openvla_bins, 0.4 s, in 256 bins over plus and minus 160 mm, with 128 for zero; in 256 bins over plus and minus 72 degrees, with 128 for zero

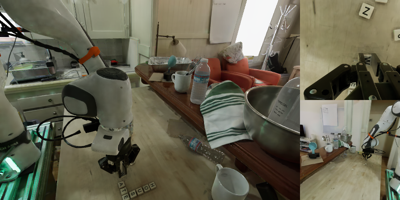R -95 242 494, -2 89 45, 83 -23 50, 17. Camera 477, 3 -89 -46

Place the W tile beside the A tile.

128 136 132 128 129 129 1
